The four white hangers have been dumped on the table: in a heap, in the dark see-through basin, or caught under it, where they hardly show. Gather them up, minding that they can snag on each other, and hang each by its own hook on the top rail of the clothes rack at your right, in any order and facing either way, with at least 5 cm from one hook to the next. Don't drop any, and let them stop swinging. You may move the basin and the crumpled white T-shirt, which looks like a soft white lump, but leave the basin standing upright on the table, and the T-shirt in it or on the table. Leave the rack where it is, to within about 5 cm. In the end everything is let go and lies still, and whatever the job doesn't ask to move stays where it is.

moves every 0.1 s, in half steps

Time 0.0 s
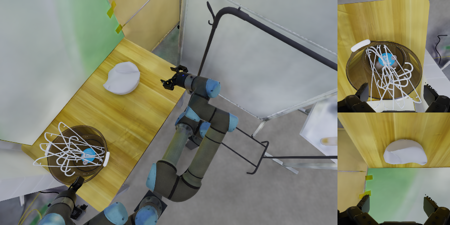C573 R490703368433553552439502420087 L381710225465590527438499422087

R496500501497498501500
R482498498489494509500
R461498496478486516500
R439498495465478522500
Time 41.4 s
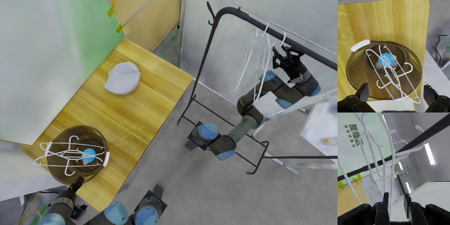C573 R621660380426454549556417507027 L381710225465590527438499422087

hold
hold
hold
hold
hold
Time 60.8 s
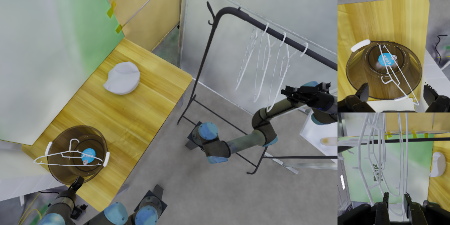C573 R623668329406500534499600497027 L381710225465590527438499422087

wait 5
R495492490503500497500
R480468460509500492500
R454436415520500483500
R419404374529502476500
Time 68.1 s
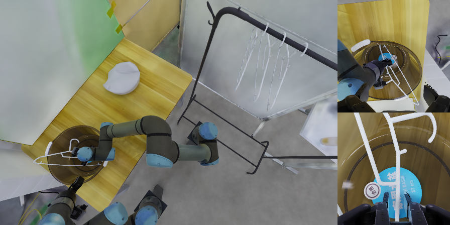C573 R354800263464593501530511595026 L381710225465590527438499422087

R500500500499500497472
R502500501498500499474
R502502501500500500490
R502482501500500500493
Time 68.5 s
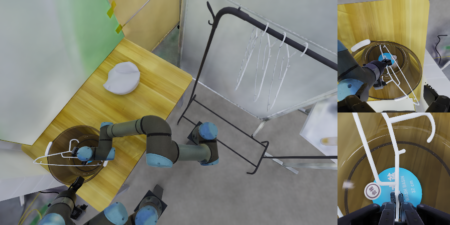C573 R354799263464593500530511595006 L381710225465590527438499422087

R502460501501500498493
R500436500500500500493
R498424499
R498420499
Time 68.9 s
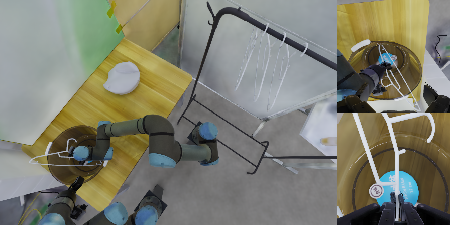C573 R354790263464593501530511595006 L381710225465590527438499422087

R498420499
R498420499
R500420500
R514404502
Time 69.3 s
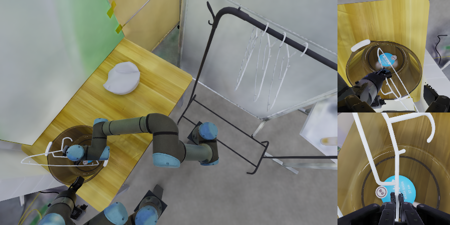C573 R354776263464593501530511595006 L381710225465590527438499422087

R530388506
R540376507
R542380507
R526422504
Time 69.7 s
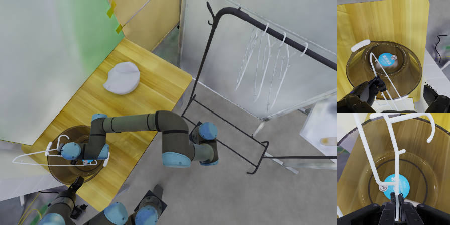C573 R360756264464593501530511595006 L381710225465590527438499422087

R510462501
R501494498
hold
hold
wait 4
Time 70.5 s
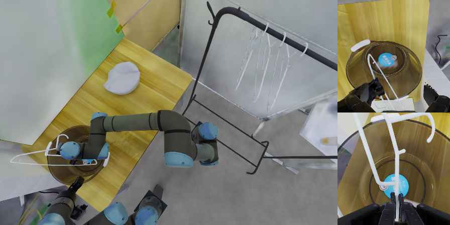C573 R361754264464593501530511595006 L381710225465590527438499422087

hold
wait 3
R503488509
R514454534504496501493
R534406570508492502493
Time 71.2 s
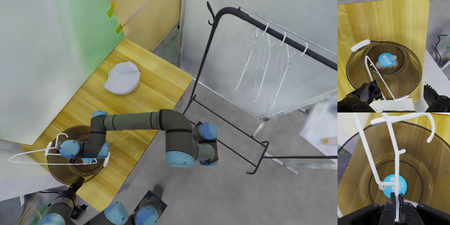C573 R363748268464593501529510595006 L381710225465590527438499422087

R561356604511490504493
R592322629513488504493
R624298642515484505493
R661286645518482504493
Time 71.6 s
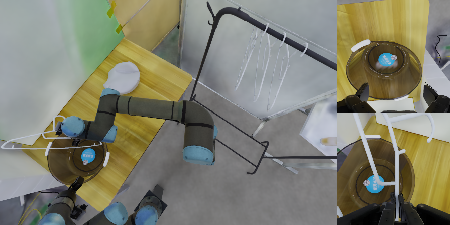C573 R381715291461592506520503598006 L381710225465590527438499422087

R695286636520482502493
R635368582514488502493
R651376566514488502493
R686372557516486501494
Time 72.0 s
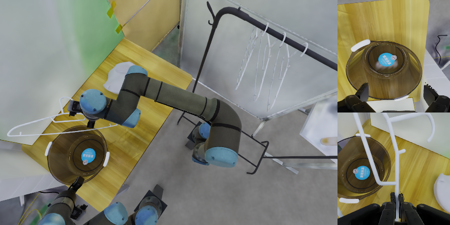C573 R404691305459591510513495599006 L381710225465590527438499422087

R665386550515488501493
R667408530515488499493
R689416514518486497494
R752394503525482500493
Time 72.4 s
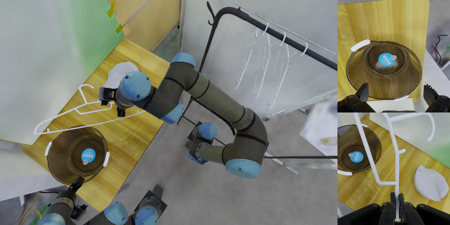C573 R447665313457589518502481598006 L381710225465590527438499422087

R726428478522484497493
R695454465520486496493
R659474459516490497493
R617486465511492497493
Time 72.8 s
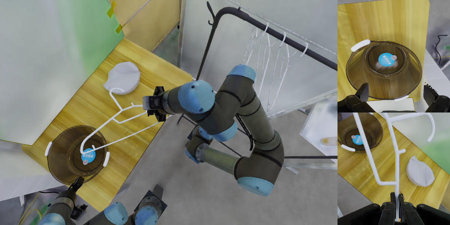C573 R481657306457587525494469595006 L381710225465590527438499422087

R569496476507496498493
R528500490
R504502499
hold
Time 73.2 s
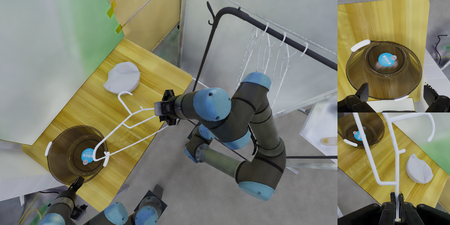C573 R488656304457586526492467594006 L381710225465590527438499422087

hold
R499502504
R499502504
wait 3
R506498496502498501493
R522486484510492503494
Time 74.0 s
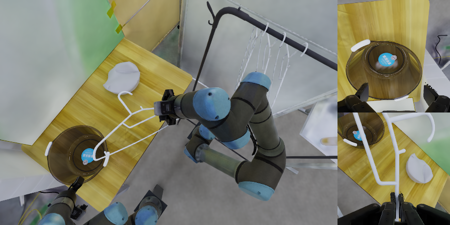C573 R488656304457586527492467594006 L381710225465590527438499422087

R550470468523486507493
R583452453535478514494
R616442443546474519493
R646434439555470524493
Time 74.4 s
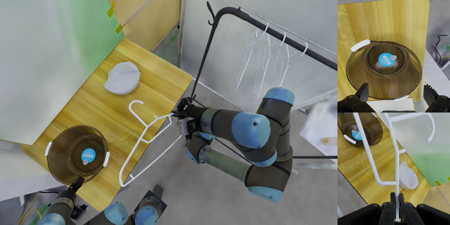C573 R504647296445574539483445582006 L381710225465590527438499422087

R678432439562470529493
R709434447565472534493
R736442460565474538493
R761456482563478544493
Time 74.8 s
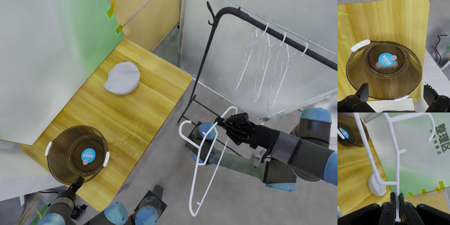C573 R542636287424541551487414550006 L381710225465590527438499422087

R780474508562484548493
R790498539557490550493
R789526568548494552493
R781554599540498551493
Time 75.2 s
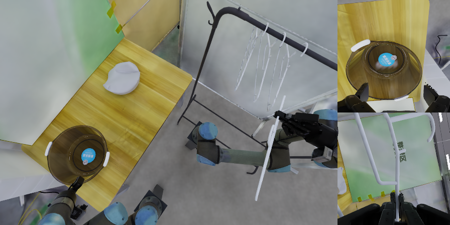C573 R595637295415496552515403517006 L381710225465590527438499422087

R763580622530502550493
R734600640520504547493
R702614648511506544493
R664622649506506538493
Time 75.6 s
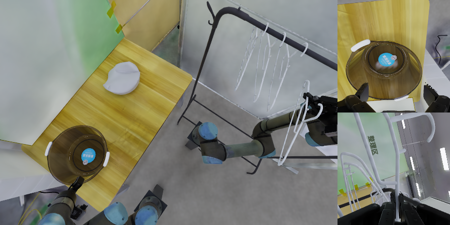C573 R636655320422465552543410504006 L381710225465590527438499422087

R630620637502506532493
R594608617498504525493
R566584589496504518493
R536554556497502510493
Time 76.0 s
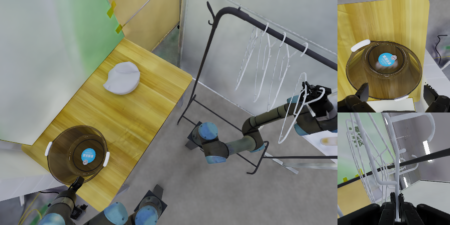C573 R652673340429455554556417503006 L381710225465590527438499422087

R515526524
R504508506
hold
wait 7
R484466510
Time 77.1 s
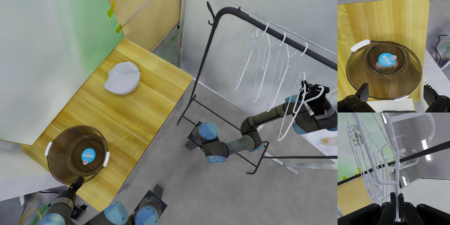C573 R654674342430454555557418503006 L381710225465590527438499422087

R467432517
R451406522499498502493
R451406522
R450406524
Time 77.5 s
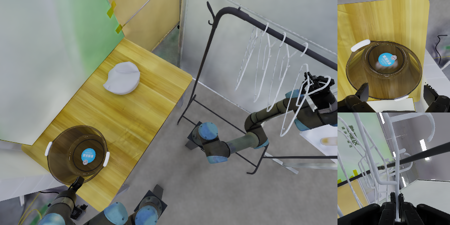C573 R647659346430453554558419504006 L381710225465590527438499422087

R451404522
R471434524
R494464525
R512488527
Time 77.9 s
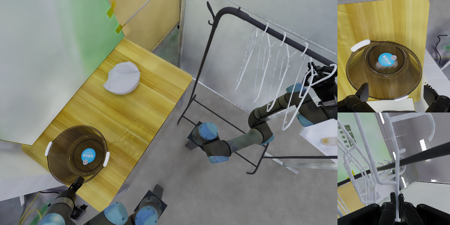C573 R643649350430453554558418504006 L381710225465590527438499422087

R512488527
R510486527
R510486527
R510486527
